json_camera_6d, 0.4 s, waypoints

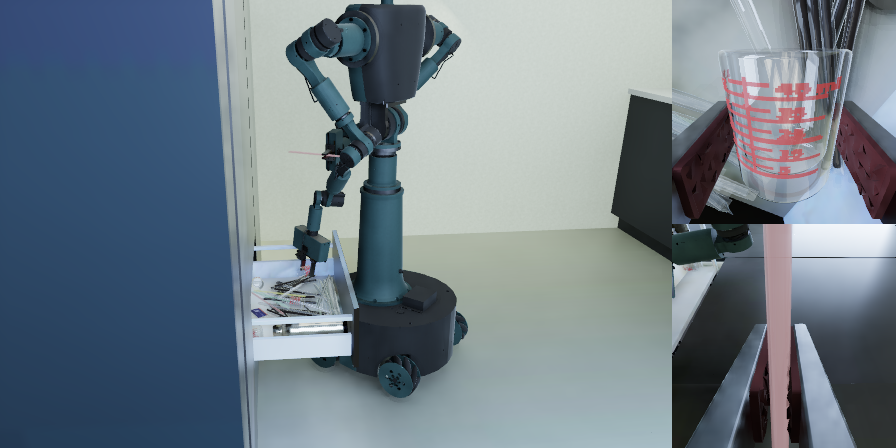R -42 -257 2234, -33 32 -89, 1 -94 -35, 5. L -103 164 2114, -14 91 39, -66 -38 65, 42. Base. Camera 943, 0 -94 -34
{"right": {"position": [-0.042, -0.257, 2.234], "rotation": [0.945, 0.118, -0.303, 0.007, -0.938, -0.346], "gripper": 0.005}, "left": {"position": [-0.103, 0.164, 2.114], "rotation": [-0.737, 0.163, -0.656, -0.661, -0.379, 0.648], "gripper": 0.042}, "base": [0.000, 0.000, 0.000]}

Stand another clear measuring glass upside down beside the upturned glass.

{"right": {"position": [-0.042, -0.257, 2.234], "rotation": [0.944, 0.122, -0.306, 0.009, -0.938, -0.348], "gripper": 0.003}, "left": {"position": [-0.118, 0.160, 2.046], "rotation": [-0.740, 0.163, -0.653, -0.659, -0.368, 0.656], "gripper": 0.036}, "base": [0.000, 0.000, 0.001]}
